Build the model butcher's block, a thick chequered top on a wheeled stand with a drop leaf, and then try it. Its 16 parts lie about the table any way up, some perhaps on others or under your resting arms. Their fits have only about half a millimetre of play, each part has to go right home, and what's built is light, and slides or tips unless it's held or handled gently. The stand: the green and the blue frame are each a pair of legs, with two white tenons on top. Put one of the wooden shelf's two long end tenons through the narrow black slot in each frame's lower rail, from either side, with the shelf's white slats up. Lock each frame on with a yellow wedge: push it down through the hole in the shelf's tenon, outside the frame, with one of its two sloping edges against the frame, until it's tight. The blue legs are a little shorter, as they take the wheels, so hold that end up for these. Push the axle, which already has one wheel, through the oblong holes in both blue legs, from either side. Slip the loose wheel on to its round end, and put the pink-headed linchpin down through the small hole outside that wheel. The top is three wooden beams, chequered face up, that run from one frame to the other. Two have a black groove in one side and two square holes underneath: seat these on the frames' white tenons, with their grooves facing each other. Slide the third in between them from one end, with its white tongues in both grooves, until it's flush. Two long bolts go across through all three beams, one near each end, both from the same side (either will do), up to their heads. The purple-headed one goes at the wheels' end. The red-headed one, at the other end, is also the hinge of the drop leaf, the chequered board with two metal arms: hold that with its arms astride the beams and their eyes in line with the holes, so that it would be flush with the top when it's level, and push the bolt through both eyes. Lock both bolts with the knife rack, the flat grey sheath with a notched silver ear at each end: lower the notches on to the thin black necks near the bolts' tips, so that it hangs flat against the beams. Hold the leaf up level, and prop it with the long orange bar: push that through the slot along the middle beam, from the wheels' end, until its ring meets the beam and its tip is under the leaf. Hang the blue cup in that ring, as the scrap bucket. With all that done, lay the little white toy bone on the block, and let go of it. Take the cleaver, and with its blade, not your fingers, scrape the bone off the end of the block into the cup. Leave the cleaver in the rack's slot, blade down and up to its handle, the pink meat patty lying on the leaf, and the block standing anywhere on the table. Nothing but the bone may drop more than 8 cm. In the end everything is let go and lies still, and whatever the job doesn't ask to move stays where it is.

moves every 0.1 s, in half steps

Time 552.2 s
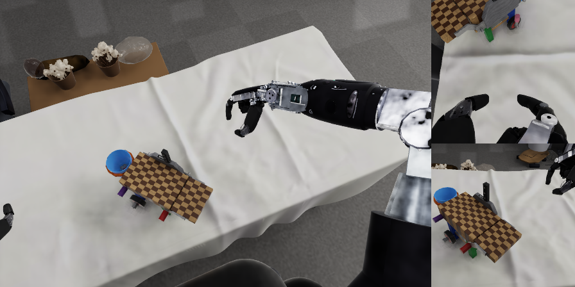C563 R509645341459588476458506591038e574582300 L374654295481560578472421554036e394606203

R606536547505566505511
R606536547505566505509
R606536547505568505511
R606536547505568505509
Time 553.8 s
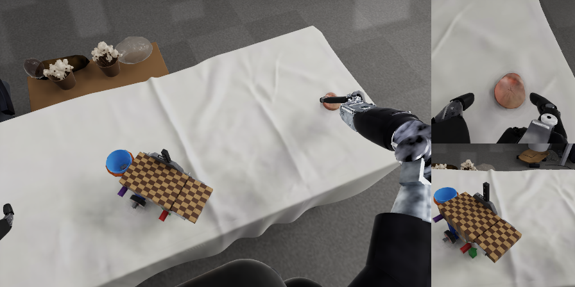C563 R595673383491577564599500514076e589607301 L374654295481560578472421554036e394606203

R529538522502516501505
R509538515
R500524506
R500508500
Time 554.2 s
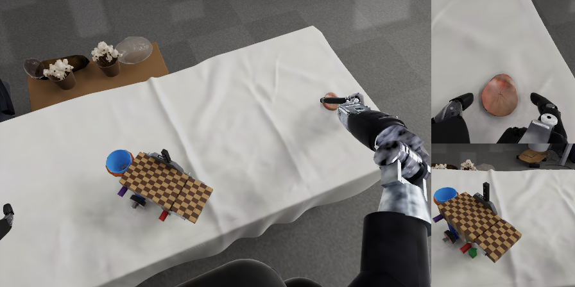C563 R597679386493576564599500510077e585615302 L374654295481560578472421554036e394606203

hold
hold
R499510504
R498518506
R497522505
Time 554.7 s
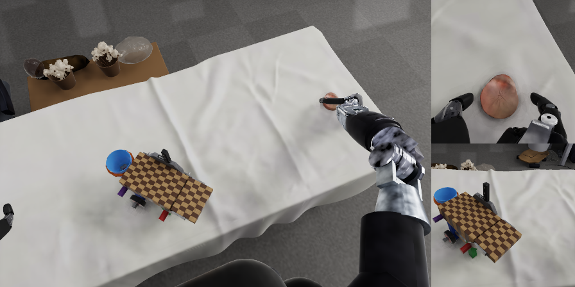C563 R597681387493576565599500510077e584618303 L374654295481560578472421554036e394606203

R497516503498502499500
R498512501
R499510504
R499512504
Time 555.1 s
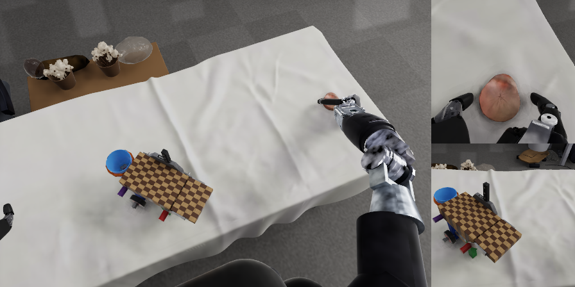C563 R597683388494577564600500509077e582621303 L374654295481560578472421554036e394606203

R499512502
R499510502
R499506502500500500489
R498504499500500500489
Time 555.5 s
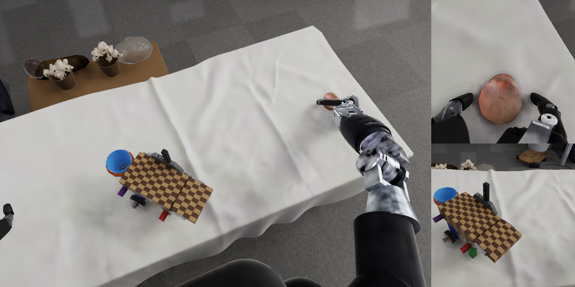C563 R597685388494577564600500510076e581624303 L374654295481560578472421554036e394606203

R500502500500500500483
R500500500500500500487e507506496
R500500500500500500460
R502500499499502502460
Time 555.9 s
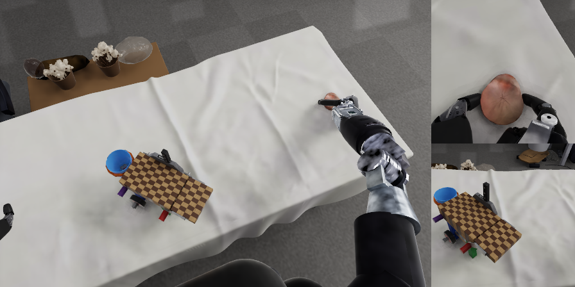C563 R596685388493576564600501509054e582624303 L374654295481560578472421554036e394606203

R500500500500500500460
R500500500500500500460
R500500500500500500460
hold
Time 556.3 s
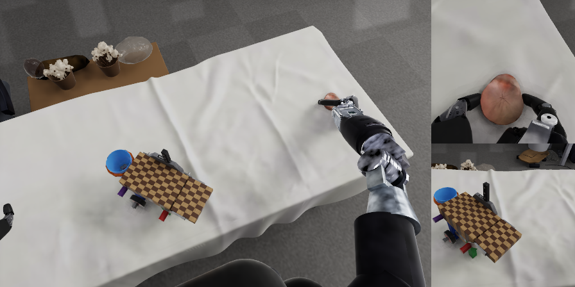C563 R596685388493576564600501509054e582624303 L374654295481560578472421554036e394606203

hold
hold
hold
R499484496
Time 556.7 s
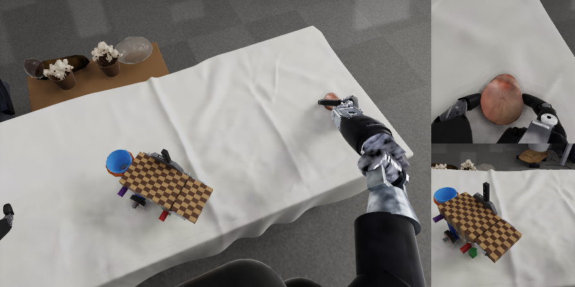C563 R596685388494577564600501509054e583623302 L374654295481560578472421554036e394606203

R498468491
R490450483
R484440473
R490460485
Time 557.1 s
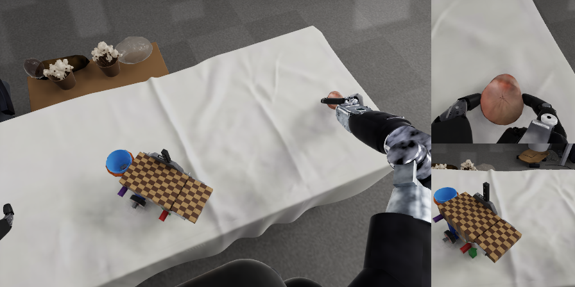C563 R595677384494577564600500509054e589612301 L374654295481560578472421554036e394606203

R494486498
R496500501
R496500501
R496500501
R496500501
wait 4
R466490472500486500490
R431480447500474500490
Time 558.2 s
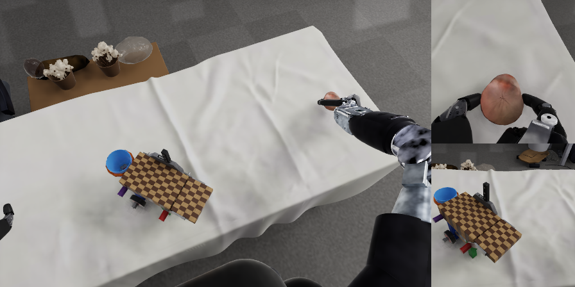C563 R589674379489576564599500516054e591607299 L374654295481560578472421554036e394606203

R420472433498466501490
R417470430498462501490
R417470430500458500490
R415472430499454502490
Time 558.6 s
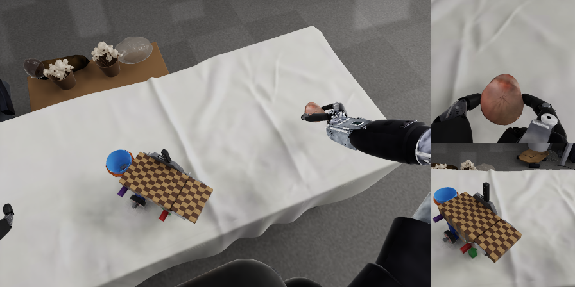C563 R570668365470577557589501546054e597597293 L374654295481560578472421554036e394606203

R416472428498452501490
R415472430498448501490
R415472430499444502490
R417474430499444502490
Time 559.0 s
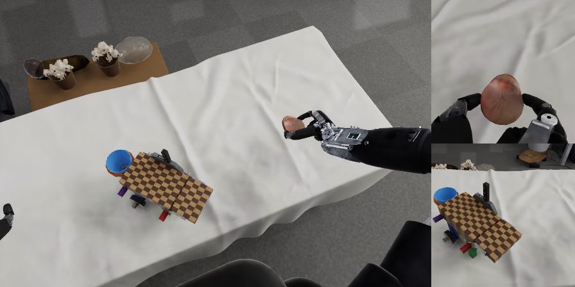C563 R551663350449577539563502578054e600592289 L374654295481560578472421554036e394606203

R417474430498444501490
R415474430498442501490
R415474432499442502490
R413472431500442500490
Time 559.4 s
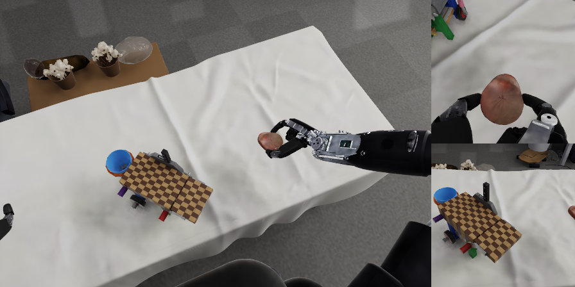C563 R533657335437577513523503597054e599589289 L374654295481560578472421554036e394606203

R411472431498440499490
R411472431498442501490
R410474433499444502490
R409472430499444502490
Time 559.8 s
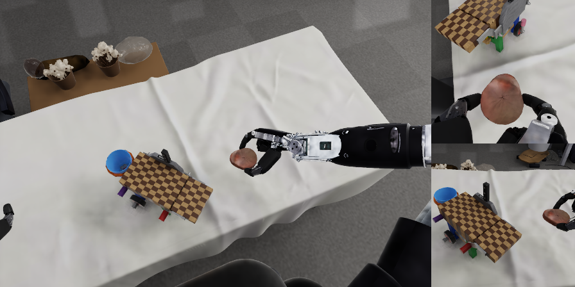C563 R514652320437576484480504598054e593588293 L374654295481560578472421554036e394606203

R409472430499448502490e442484532
R409474430499452502490e433484534
R411476429500454500490
R413474431500458500490
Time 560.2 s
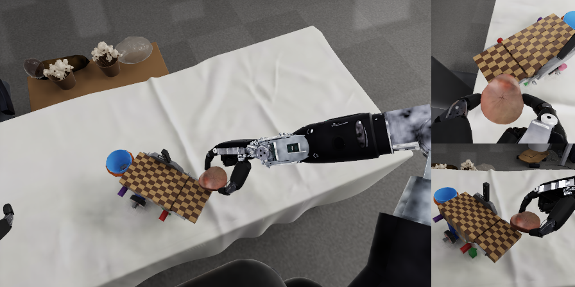C563 R495646305446576463447505585054e580585300 L374654295481560578472421554036e394606203

R426482445500464500490
R440492455500468500490
R465512474500484500490
R486528490
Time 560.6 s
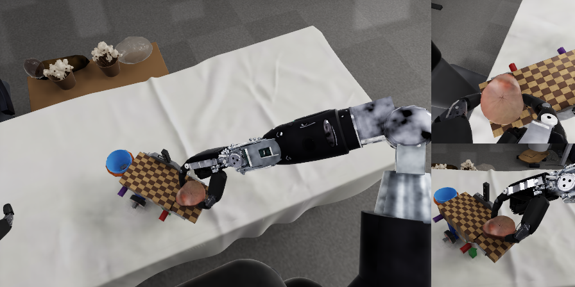C563 R484646297453575454433504574054e569585303 L374654295481560578472421554036e394606203

R498522499
R499510502
R501502504
R501502502
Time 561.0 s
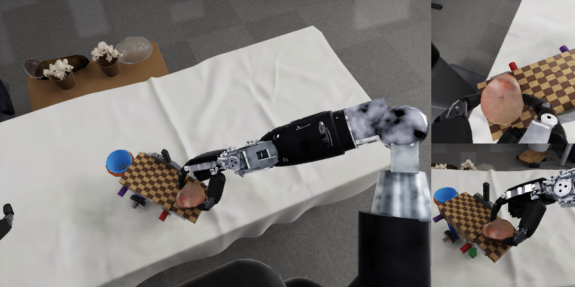C563 R484647296454575454433504574054e568586304 L374654295481560578472421554036e394606203

hold
R501502502
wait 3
R499506502504500499490
R500510500508498500490
R501510498508496500490
R501510496506498500490
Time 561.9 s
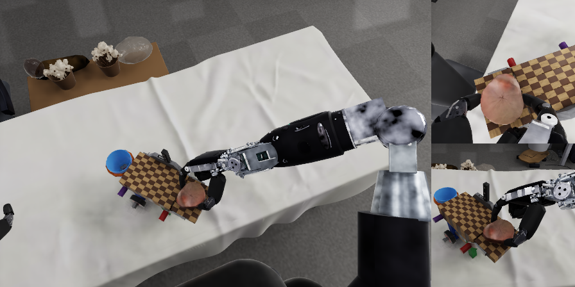C563 R484649297454578458433500574054e567587304 L374654295481560578472421554036e394606203

R501512496507498498490
R501512496507496498490
R499506496
R499502496
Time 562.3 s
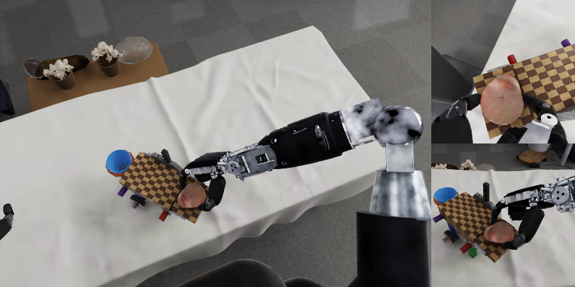C563 R485651297455580460432498573054e567587305 L374654295481560578472421554036e394606203

hold
hold
hold
hold
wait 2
